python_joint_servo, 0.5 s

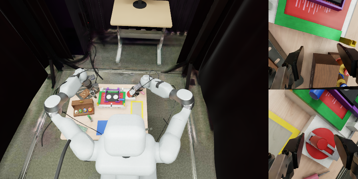R joints 30 62 -84 76 24 2 -48, 560 0 137, 11 41 -90, 76 55 34, 49. L joints -26 -43 76 -60 -28 30 76, 538 339 131, -12 -18 -98, -92 -36 18, 51. Camera -104 -27 1366, 51 0 -86, 3 -100 2
right.servo_j([0.522, 1.084, -1.459, 1.319, 0.411, 0.027, -0.833])
right.gripper.move(0.049)
left.servo_j([-0.455, -0.750, 1.327, -1.049, -0.491, 0.516, 1.320])
left.gripper.move(0.051)

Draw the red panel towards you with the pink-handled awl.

right.servo_j([0.542, 1.079, -1.480, 1.291, 0.212, 0.214, -0.827])
right.gripper.move(0.050)
left.servo_j([-0.525, -0.701, 1.436, -1.298, -0.541, 0.504, 1.301])
left.gripper.move(0.050)
